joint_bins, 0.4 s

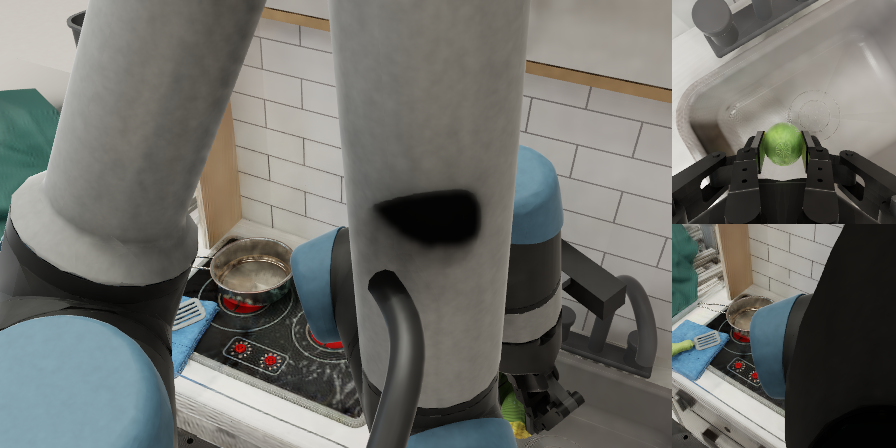R joints -234 -66 152 -189 -85 -20, 336 -201 15, 21 -14 -97, -56 -83 0, 31. Camera -151 -222 581, 73 32 -61, 40 -92 0

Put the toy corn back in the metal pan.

128 107 127 149 128 128 0
